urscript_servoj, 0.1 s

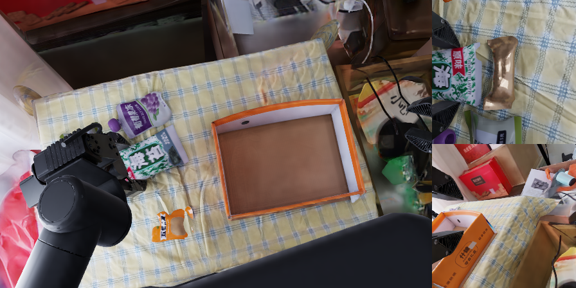R joints 68 -67 -23 -103 -160 33 0, 260 -338 145, 55 59 -59, -74 0 -68, 45. L joints -1 25 -33 -104 133 -44 70, 323 155 6, 5 -24 -97, 97 22 0, 75. Camera 154 28 935, 18 -4 -98, -23 -97 0
servoj([1.1942, -1.1610, -0.4019, -1.7939, -2.7916, 0.5740, 0.0056]) # right
rq_move(149) # right
servoj([-0.0241, 0.4346, -0.5747, -1.8091, 2.3229, -0.7651, 1.2302]) # left
rq_move(78) # left

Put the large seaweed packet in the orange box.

rq_move(151) # right
servoj([-0.0200, 0.4385, -0.5725, -1.8221, 2.3203, -0.7693, 1.2306]) # left
rq_move(86) # left
